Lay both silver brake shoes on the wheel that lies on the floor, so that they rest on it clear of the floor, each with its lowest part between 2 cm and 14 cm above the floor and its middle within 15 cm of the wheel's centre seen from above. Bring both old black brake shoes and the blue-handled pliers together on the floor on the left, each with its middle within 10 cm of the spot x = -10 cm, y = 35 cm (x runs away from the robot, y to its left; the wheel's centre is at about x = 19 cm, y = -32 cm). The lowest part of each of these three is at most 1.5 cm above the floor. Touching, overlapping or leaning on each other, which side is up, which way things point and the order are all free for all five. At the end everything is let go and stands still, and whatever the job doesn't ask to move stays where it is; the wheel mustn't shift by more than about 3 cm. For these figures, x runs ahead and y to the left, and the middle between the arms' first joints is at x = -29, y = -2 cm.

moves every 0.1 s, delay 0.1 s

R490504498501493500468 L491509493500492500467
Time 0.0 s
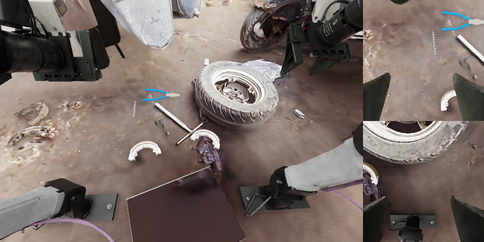C552 R586564345496588548600501506087 L435562337496553584600502503087

R479509495502486500468 L483518486499484500467
R468511492504482500482 L473523482500478500482
R462507489506481501500 L468521481502477499500
R463504488506483502500 L466520482503478499500
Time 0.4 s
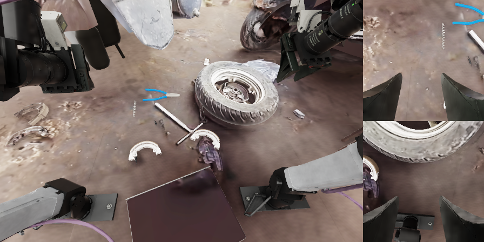C552 R577570343489588546597500523056 L429572331481557580598503520054

R463506489505485502500 L465520484502479499500
R462509490504486502500 L463520486502479499500
R461510489504486502500 L462521487501479499500
R462510489504488502500 L462521489501480499500
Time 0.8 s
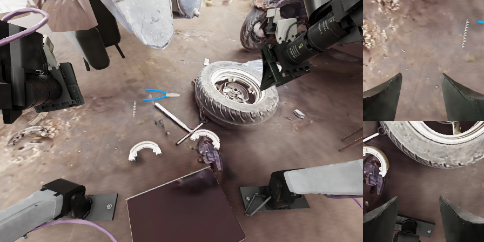C552 R564576340479587546591500541056 L418581326465558574591503540054

R463509488504489503500 L462521491501481499500
R465509489504490502500 L463521491500482499500
R465510489504490502500 L464521493499483498500
R464511489504491502500 L465521495499484497500
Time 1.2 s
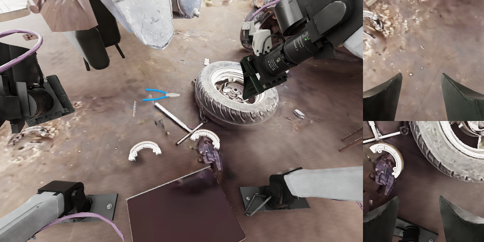C552 R552580337472585544585501553056 L406588323452559565582503558054

R466510489503492502500 L468521497498486496500
R467510489503492502500 L468521498497486496500
R466510490503491502500 L468522501496487496500
R467510490503492502500 L469522502496488496500
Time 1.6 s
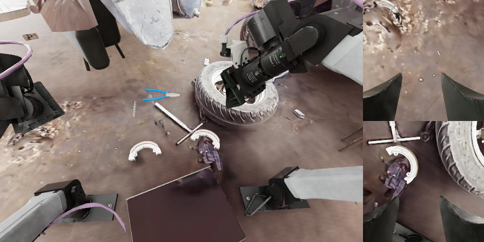C552 R538586333464584541575500566056 L393596322442563552567501574054

R466511491503492503500 L469521503496487495500
R465513491502491502500 L468520504496487494500
R467514491501491502500 L469518505497487494500
R466516492501491501500 L468512508499486494500
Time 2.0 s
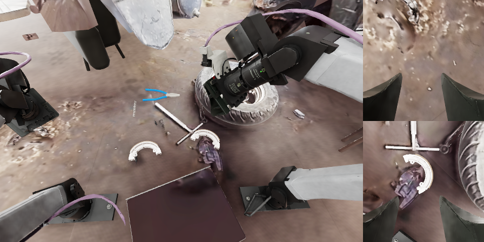C552 R527590331458582538567500574056 L383605322440570538557504582054

R464517491501491501500 L467508512500485494500
R465517491501491501500 L466502516502485495500
R466518491501491501500 L466499519503485495500
R465517492501490501500 L465498520503484495500
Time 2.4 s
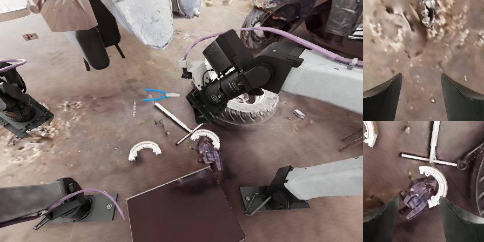C552 R514597327451581533556500583056 L373612325441578522542506591054

R466517491501490501500 L466498519503484495500
R466518491501489501500 L467499518503484494500
R464518490501488501500 L467499519503483493500
R465518490501488501500 L467499520503484494500
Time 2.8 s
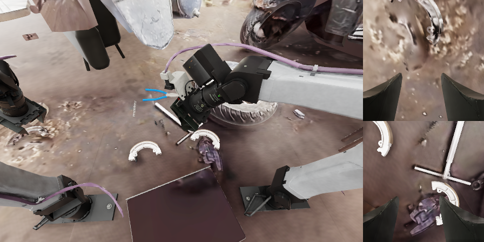C552 R503602325448580529548500587056 L364615328445583512529506596054

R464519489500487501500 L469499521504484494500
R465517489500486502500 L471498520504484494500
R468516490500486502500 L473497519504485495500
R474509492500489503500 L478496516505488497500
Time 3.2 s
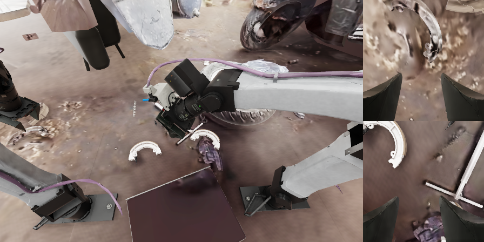C552 R493610323445580523537499593056 L356617333451587502514506599054

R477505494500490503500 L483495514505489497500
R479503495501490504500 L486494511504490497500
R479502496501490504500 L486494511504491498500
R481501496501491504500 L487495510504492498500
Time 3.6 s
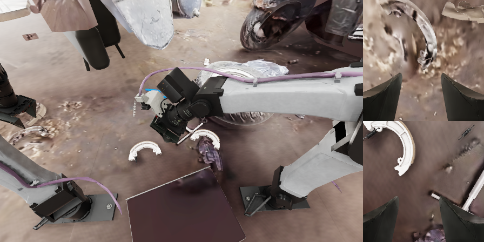C552 R488615322442580518529500596056 L353617336456590498505504600054

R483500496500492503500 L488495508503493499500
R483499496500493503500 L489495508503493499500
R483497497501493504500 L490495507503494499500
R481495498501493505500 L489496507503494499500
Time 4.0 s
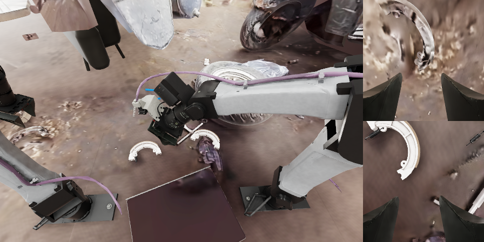C552 R487618321442580514525500597056 L352618337458591497501504600054

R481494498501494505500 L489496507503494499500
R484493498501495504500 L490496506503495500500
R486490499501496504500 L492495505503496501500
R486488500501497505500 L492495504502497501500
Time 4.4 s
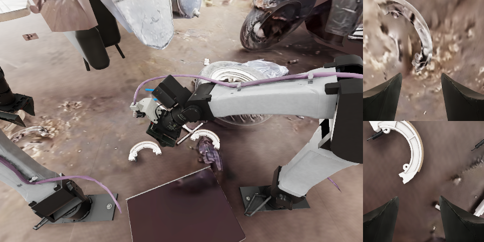C552 R485619320442580512522501598056 L352618337460592496497504600054

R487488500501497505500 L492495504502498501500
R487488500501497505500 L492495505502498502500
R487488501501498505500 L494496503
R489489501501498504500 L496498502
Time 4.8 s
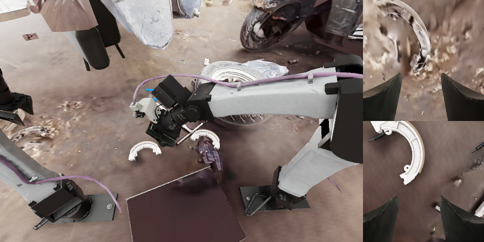C552 R484618320440579512521501598056 L350617338460591496496502600054

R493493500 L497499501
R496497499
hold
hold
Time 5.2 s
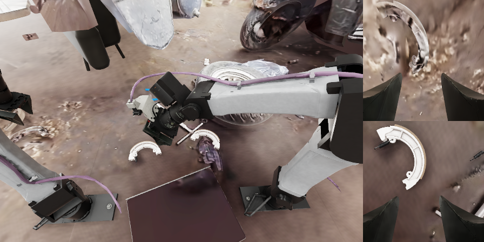C552 R482616320438578511519501598056 L350617338459591496495502600054

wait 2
R489509501 L499510498500503500500
R478520501 L498520497500505500500
R482520500 L502522493498505498500
R487525499499503497500 L508530488495506496500
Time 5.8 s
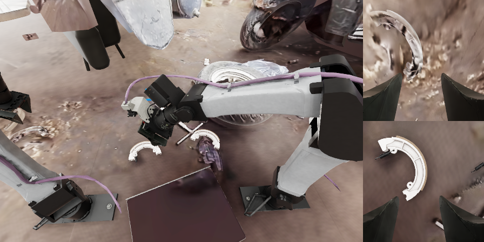C552 R476621320437577510517501599056 L347619339456590499496499600054

R486522502500504499500 L507532492497507497500
R484522503501504499500 L508535491496507496500
R490520502500504498500 L509531489496507495500
R494517504500504498500 L507527491496506495500
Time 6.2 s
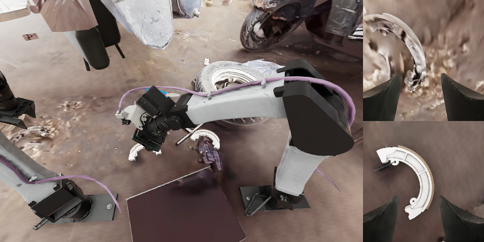C552 R471628319437577510516501599056 L346626339456590501500499600054

R495513506501504499500 L506524493497504496500
R496512506501504499500 L505523495497504496500
R498512505501504499500 L506522494497503496500
R499510504500503499500 L507520493497503496500
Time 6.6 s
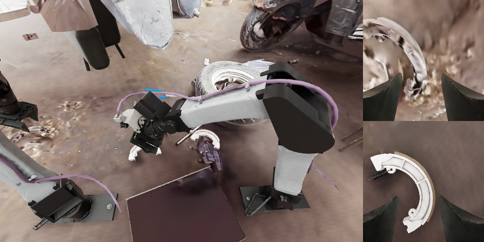C552 R468632320437577511517501598056 L345630339456590502501499600054

R501509505500503498500 L508518494497503496500
R501509506500503498500 L508518496497503496500
R500509508501503499500 L508518497497503496500
R500508508501503499500 L508517497497503496500
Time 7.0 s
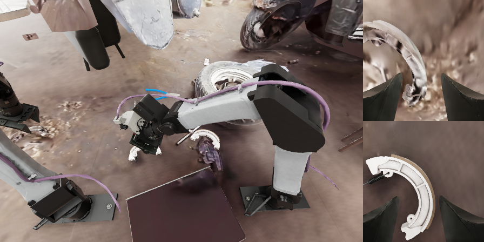C552 R467635321437577510517501598056 L344634339457590501501500600054

R502506507501503499500 L508513497498503497500
R503504506501503499500 L507510497498503497500
R504502506501503499500 L508508497498503497500
R505502506500503498500 L509508496498503497500
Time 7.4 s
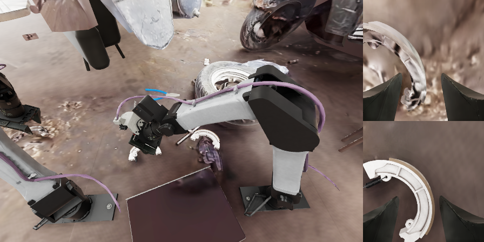C552 R467635321437577511517501598056 L344635340457590501501500600054

R505502506500503498500 L509508496498503497500
R504502506501503498500 L508508496498503497500
R505503504500503498500 L508507496498502497500
R504503502 L506505498
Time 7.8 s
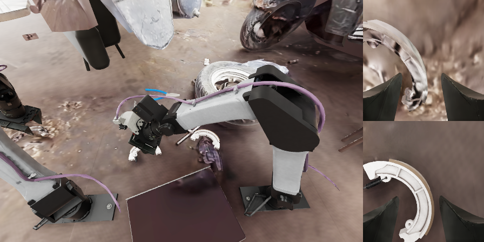C552 R466635321437577511518500598056 L345636339458591500503501600054

R504503501 L505504499
R502502501 L504503499
R502502501 L502502499
hold
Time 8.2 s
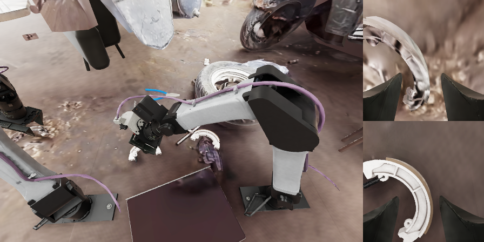C552 R467636321438578512519500598056 L346636339459591500503501600054

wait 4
L499502499500497500500
L499505499500494500500
L498507499501492501500
L498504499501493501500
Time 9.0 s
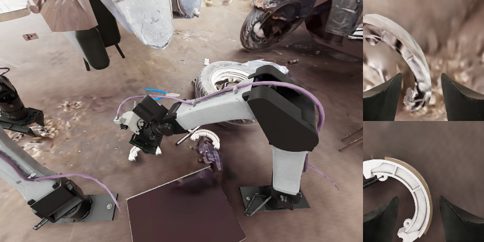C552 R467636322438578512520500598056 L346638338460592499501502600054

L498504498500495501500
L498504498500496501500
L498503499499497501500
L498503499499497501500
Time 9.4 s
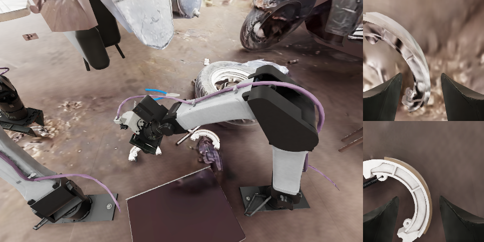C552 R467636322438578512520500598056 L346638338460592499499501600054

L497503498499497501500
L497503498
L498503498
L498503499
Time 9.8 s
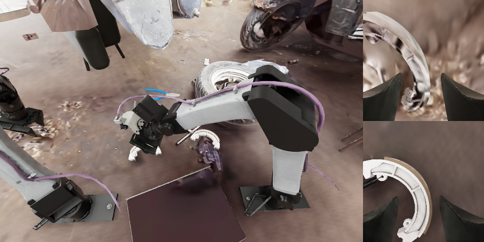C552 R467636322438578512520500598056 L346638338460592499498501600054

L498503498
L498503498
L498503498
L498503498
R500500499500500500460 L498503498499500501460
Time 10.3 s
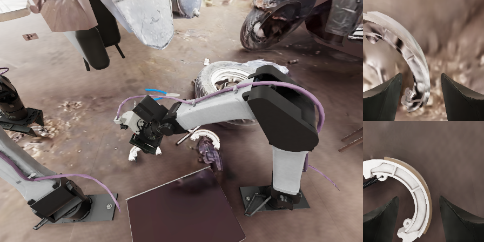C552 R467636322438578512520500598056 L346638338460592498497500600054

R500500499500500500460 L498503498499500501460
R500500499500500500462 L500503497498500500465
R500500499500499500476 L501500498498501500477
R500500499500500500476 L501500498498501500478
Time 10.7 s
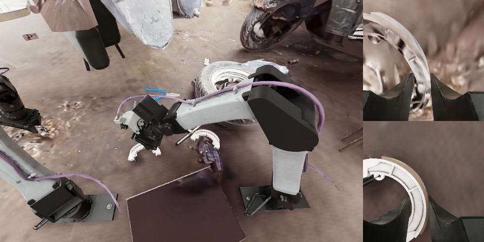C552 R467636322439578513520500598024 L346638339459591498496500600024

R500500499500500500476 L501500497499500500478
L500500497
L501500497
L501500497
L501500497
L501500497
L501500498
L501500498
L501500498
L500500498
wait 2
R500480499 L501480499
R500460499 L501460499
R508450504502503504490 L500457502502503501490
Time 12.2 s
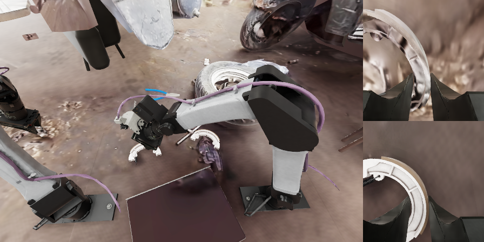C552 R471636321444582511520501598024 L349637334464593490496509600023

R511442512506506511490 L492456514508505505490
R516439517507508515490 L490454518511507507490
R526449521506509513490 L494454516511508507490
R531460522505509510490 L498455514511509507490
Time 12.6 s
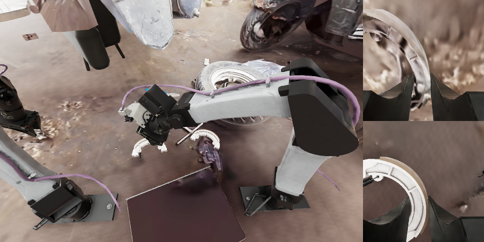C552 R477623323438576517526500597024 L350634333464593490500511599023

R534466521505508508490 L502459512511509506490
R522471515505505508490 L502467510510507504490
R521470517505504508490 L505472509509507503490
R524470518505504508490 L508473509510508503490
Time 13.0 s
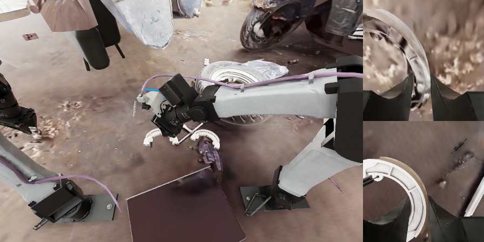C552 R487618328437574524534499594024 L351630331462592492505510599023

R531468521506505508490 L510472508510509503490
R522471515505502507490 L506471512511508504490
R521472514505501507490 L507472513511508504490
R525475515504500506490 L509473511510509503490
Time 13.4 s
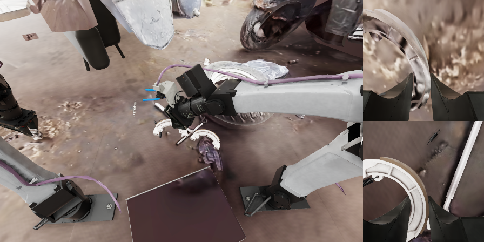C552 R496613335436570531542497591024 L354629329462592495510509599023

R533475518504502506490 L512473509510509503490
R522476513505500505490 L508473511510508503490
R521476512505499505490 L509474511510508503490
R524477514505499505490 L510475511510509503490
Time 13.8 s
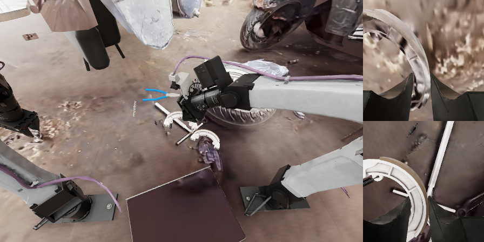C552 R507609341437568536547497588024 L359627326463593497516510598023

R532476519505501505490 L513476509510510503490
R522477514505500505490 L508476512511508504490
R520478513505499505490 L509476511510508503490
R523478515504499505490 L511477510510508503490
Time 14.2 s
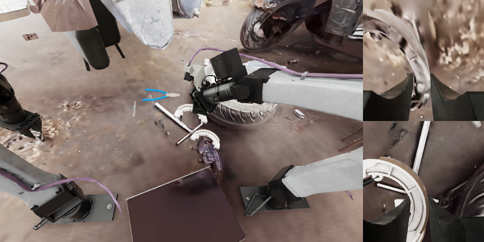C552 R516606346437567540551496586024 L362627325462593499520509597023

R530477520505501504490 L513477509510509503490
R520476515506499504490 L509477511510508503490
R518472517507498505490 L508477511511508503490
R520469521508498505490 L511479510510509503490
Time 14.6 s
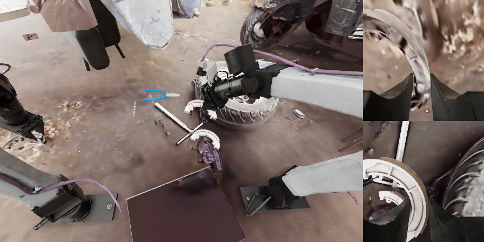C552 R526606351440568542556498583024 L366626323463593501525509596023

R526466528509500505490 L514479508510509502490
R515465523510499505490 L509479512510508502490
R515466524509498505490 L509480511510508502490
R518469526508499504490 L512481509510509502490
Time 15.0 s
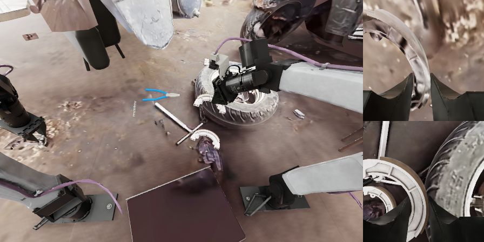C552 R535603357441566547560497580024 L370625321463593504530508595023

R525468533508500504490 L515481508510509502490
R516473526507499503490 L510480511511508503490
R516475525507498503490 L509481512510508503490
R519475528507499503490 L511482510510509502490
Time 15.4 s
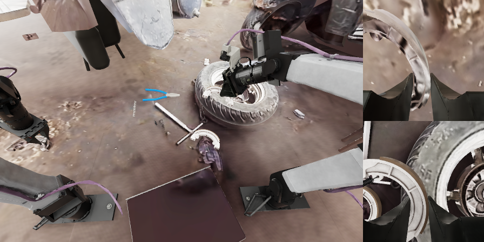C552 R544600365443565550564496577024 L374625318463593506536508593023

R526474534507500503490 L514482508510509502490
R517476527507499502490 L510482510510508502490
R516476526507499502490 L511482511510508502490
R519476529507499502490 L512484509510509501490
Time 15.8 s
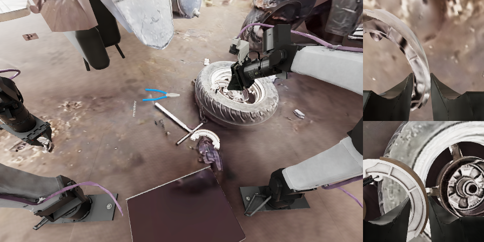C552 R552599372445564553567496574024 L378624316464593508540508591023

R526475535507501502490 L515484507510509501490
R519477528507500501490 L511484510510508501490
R518478527506499501490 L512484510509508501490
R520478530506500501490 L514486508509509501490
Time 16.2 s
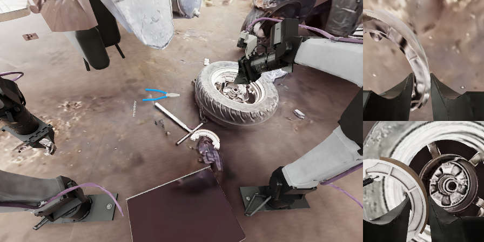C552 R560597380448565556571495571024 L381624315464593511545507589023

R527478537507501501490 L516486506509510501490
R519480528507500501490 L512485508509508501490
R518481528506500500490 L512486508509508500490
R520480531506500500490 L514487507508509500490
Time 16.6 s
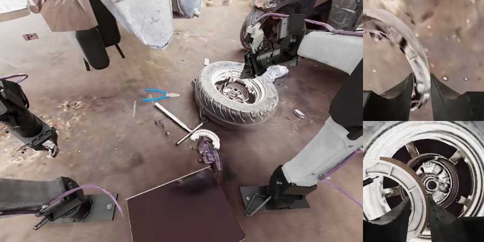C552 R568597388451565559574495567024 L385624313465593514550506586023

R526480538507502500490 L517488506508510500490
R521482529506501500490 L513487509509508500490
R520484528505501500490 L512488509509508500490
R521483532505502499490 L513489508509509500490
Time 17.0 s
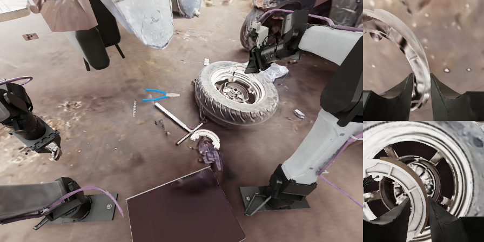C552 R576597397455565561577494564024 L389624311466593515555506584023

R527484539506503499490 L515490507509510500490
R522485529505502499490 L512489509509508500490
R523489529505503498490 L512490509508508500490
R524489533505504498490 L512491508508509499490
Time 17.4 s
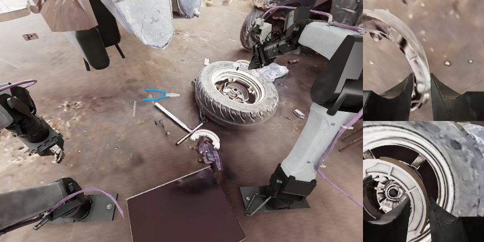C552 R583597406458566562580494560024 L392625309467593518559506580023

R528491539505505497490 L514492507508509499490
R523492529504504498490 L511491509508508499490
R522499527504505497490 L509493511509508500490
R520502527504506497490 L508495512509509500490
